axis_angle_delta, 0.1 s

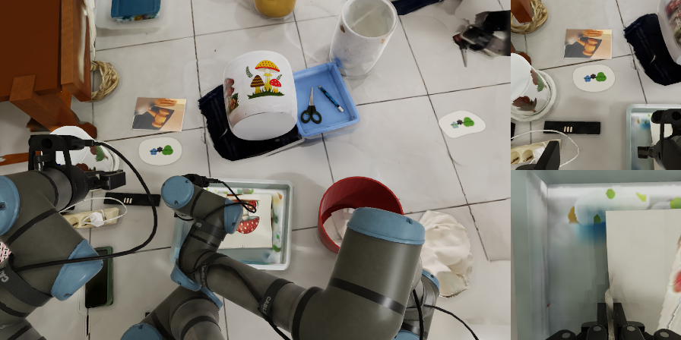R 349 219 59, 0 -1 -100, -3 -100 1, 9. L 373 369 432, 47 0 -89, -1 -100 0, 88. Camera 147 4 1117, 33 4 -94, 2 -100 -4

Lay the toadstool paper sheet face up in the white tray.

right position: 0.1 0.0 -0.3; rotation: 1.00 -0.09 -0.01 0.6; gripper: 0.0
left gripper: 8.8
